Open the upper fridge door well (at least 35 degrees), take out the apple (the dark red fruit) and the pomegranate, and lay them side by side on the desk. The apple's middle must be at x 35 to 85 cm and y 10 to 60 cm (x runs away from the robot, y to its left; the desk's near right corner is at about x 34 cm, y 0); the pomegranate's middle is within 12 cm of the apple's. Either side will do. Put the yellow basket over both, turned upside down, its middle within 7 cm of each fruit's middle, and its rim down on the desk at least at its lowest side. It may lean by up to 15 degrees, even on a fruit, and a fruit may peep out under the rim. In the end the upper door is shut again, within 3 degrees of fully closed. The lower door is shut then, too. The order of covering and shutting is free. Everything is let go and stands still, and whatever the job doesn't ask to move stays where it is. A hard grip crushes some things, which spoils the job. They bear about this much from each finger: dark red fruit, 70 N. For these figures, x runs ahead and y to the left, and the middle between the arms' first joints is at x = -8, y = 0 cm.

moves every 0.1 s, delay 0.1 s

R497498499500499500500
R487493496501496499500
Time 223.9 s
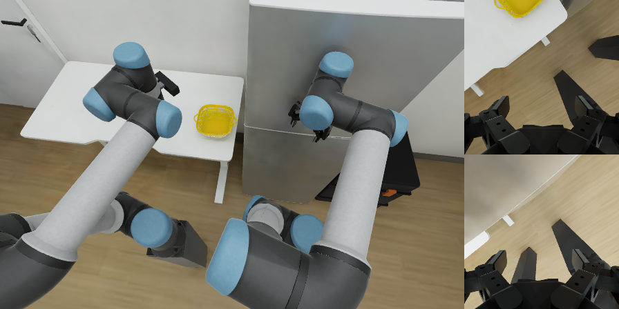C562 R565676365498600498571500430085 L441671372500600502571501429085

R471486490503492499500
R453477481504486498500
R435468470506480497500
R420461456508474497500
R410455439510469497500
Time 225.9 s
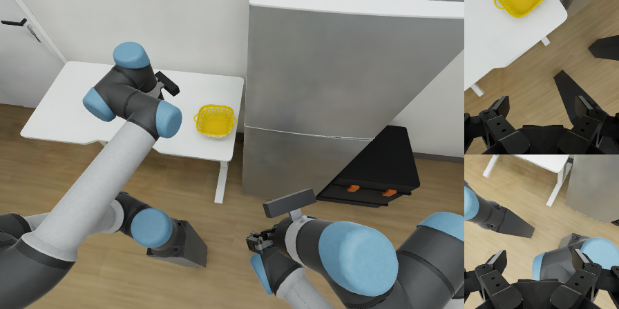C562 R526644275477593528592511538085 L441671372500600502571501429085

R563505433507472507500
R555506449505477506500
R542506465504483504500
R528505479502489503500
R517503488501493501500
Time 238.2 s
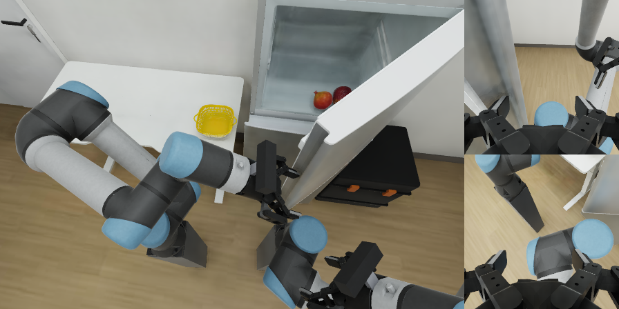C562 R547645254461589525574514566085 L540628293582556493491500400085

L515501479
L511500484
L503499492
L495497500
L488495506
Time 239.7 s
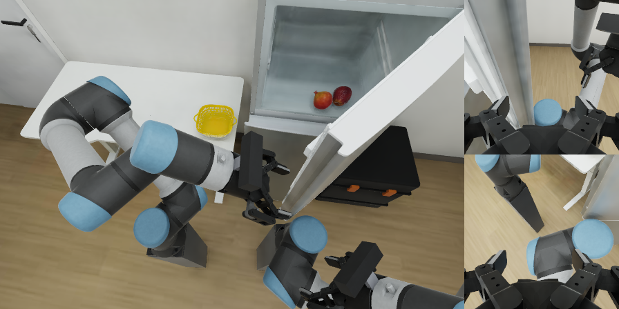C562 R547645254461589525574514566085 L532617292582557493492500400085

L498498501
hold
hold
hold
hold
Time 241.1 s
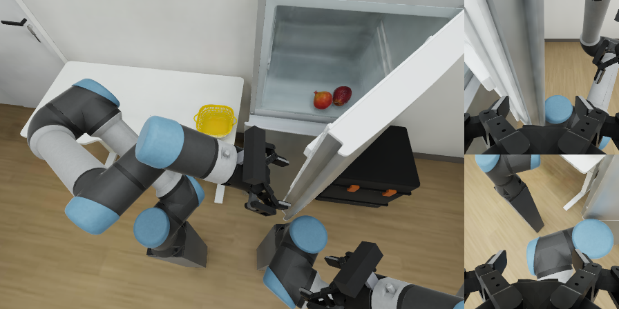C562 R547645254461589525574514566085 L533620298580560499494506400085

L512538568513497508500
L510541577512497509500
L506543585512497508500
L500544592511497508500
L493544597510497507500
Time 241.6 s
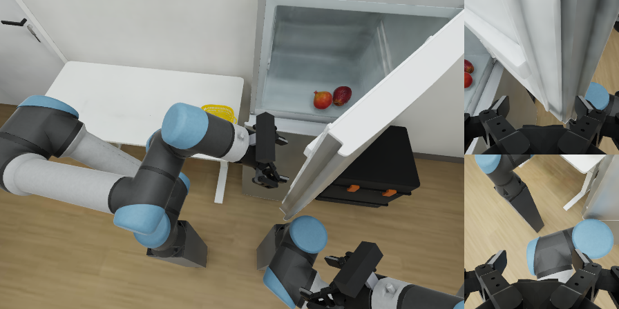C562 R547645254461589525574514566085 L536631319574566510496519402085

L486543599510498506500
L478541598509498505500
L472539595509498504500
L468536588508498503500
L466532579507499503500
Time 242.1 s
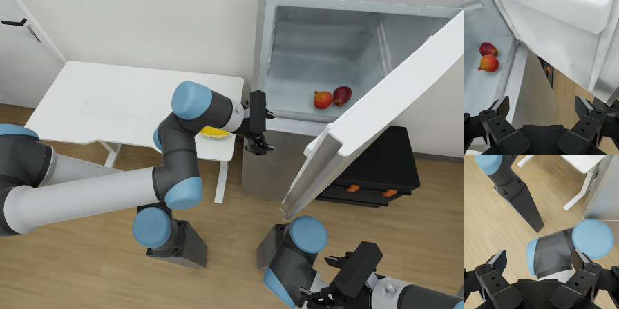C562 R547645254461589525574514566085 L531643348570569518497528404085

L466527568506499502500
L470522555505499501500
L476516540503499501500
L484511525
L490507514
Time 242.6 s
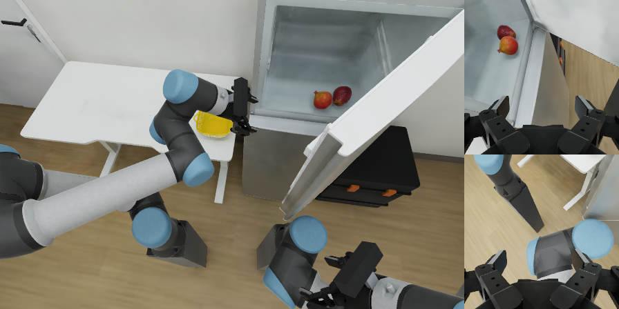C562 R547645254461589525574514566085 L522650367568569523497534406085

L495505507
L497504504
L499503502
L499502501
hold
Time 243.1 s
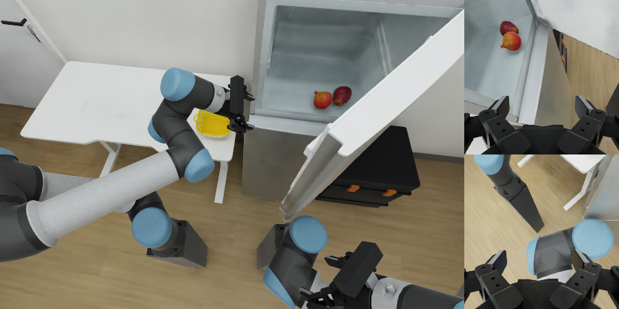C562 R547645254461589525574514566085 L520652369568570524498535406085

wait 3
L505499502501501501500
L517496509503504503500
L535493520505508506500
L558491533508512509500
L580493545511517512500
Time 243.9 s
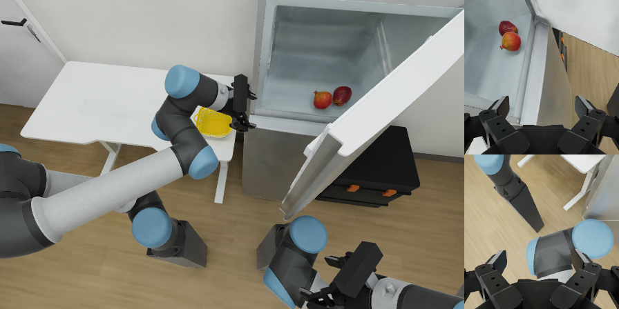C562 R547645254461589525574514566085 L523652372566571523494536407085

L600499556513521515500
L615510564515525516500
L593511551512520513500
L598522553512521513500
L599533553511522514500
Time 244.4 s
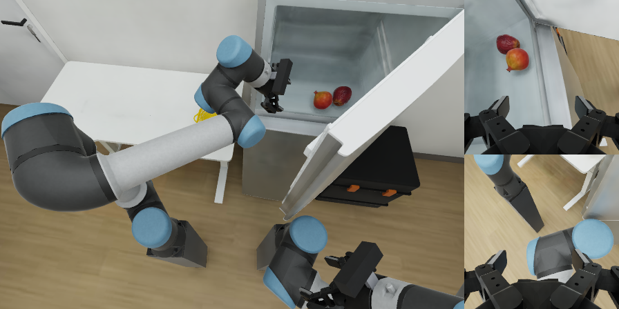C562 R547645254461589525574514566085 L550652388560578519470544416085

L602544555511523514500
L599551552510523514500
L587551545509521512500
L566542533507516509500
L544529521505511506500
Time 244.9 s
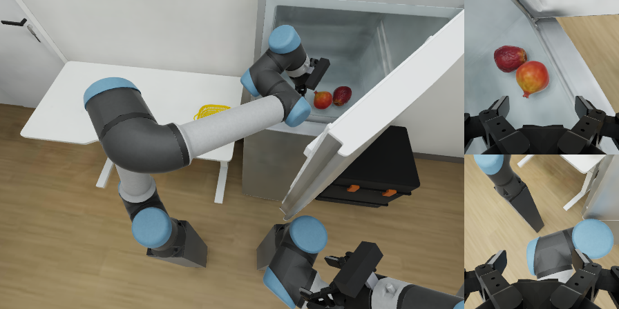C562 R547645254461589525574514566085 L577665405552584515446546430085

L527517512503506503500
L515508506502504501500
L508503502
L505500500
L504498500
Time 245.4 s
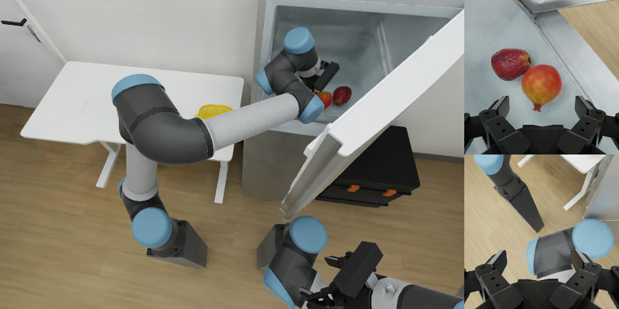C562 R547645254461589525574514566085 L585671409550586514439546435085

L503498499
L502498499
L501499499
hold
hold
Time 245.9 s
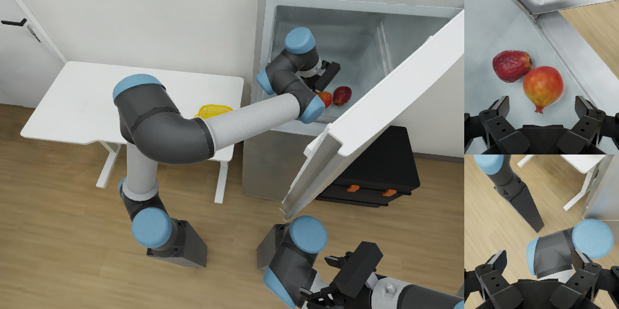C562 R547645254461589525574514566085 L586671409550585514439546436085

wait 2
L503505501
L506510501
L509515501
L511519501
L512521502
L509517502
L509518502
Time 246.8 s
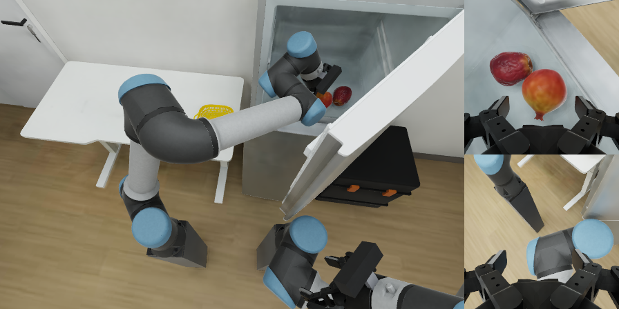C562 R547645254461589525574514566085 L589674409550585514439547436085

L509518502
L511520502
L512521502
L512522502
L510517502
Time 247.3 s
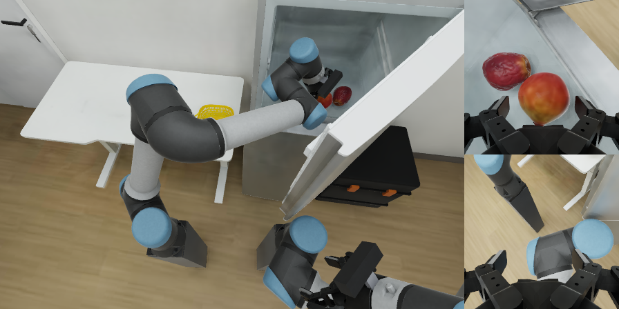C562 R547645254461589525574514566085 L592680410550585514439546436085

L508514501
L506511501
L504507501500499501460
L503505501500499501460
L501503501500499501460
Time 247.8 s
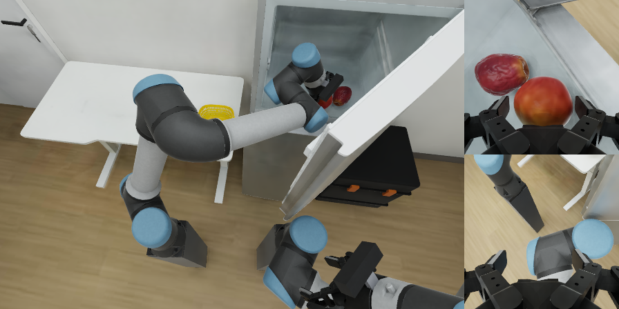C562 R547645254461589525574514566085 L594684410550585514439546436085

L501502501
L500501501500500500460
L500502501500500500460
L500502501500500500460
L500502501500500500460
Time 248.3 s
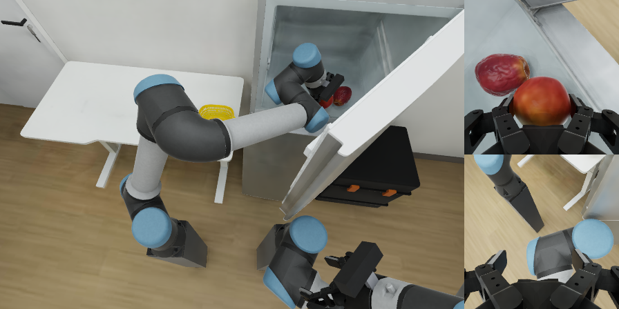C562 R547645254461589525574514566085 L595684410550585514439546436065

L499502501
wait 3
L494481495
L489460490
L489461490
L492465492
L495475495
L498484497
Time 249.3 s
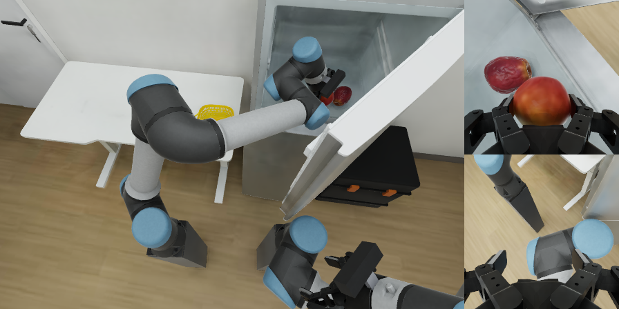C562 R547645254461589525574514566085 L593677408549586514439546435065

L499489498
L500491498
L500492499
L501494499
L501497500
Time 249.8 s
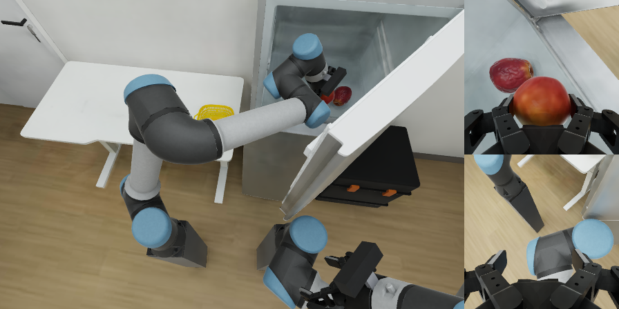C562 R547645254461589525574514566085 L592674408550586514439546436065

hold
hold
hold
hold
hold
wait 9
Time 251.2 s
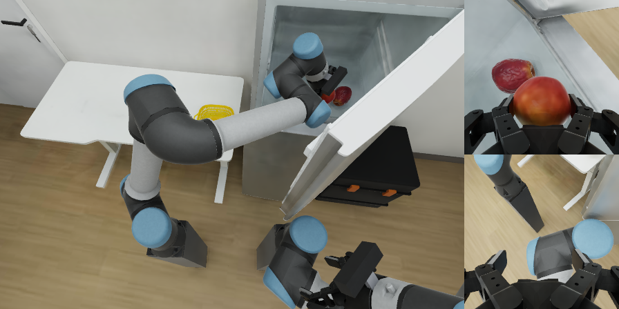C562 R547645254461589525574514566085 L592674408550585514439546436065

L491498498499499500490
L468492493496495500490
L435485485492489500490
L397480475487482500490
L364481463483476500490
L386486467486480500490
L372493458485478500490
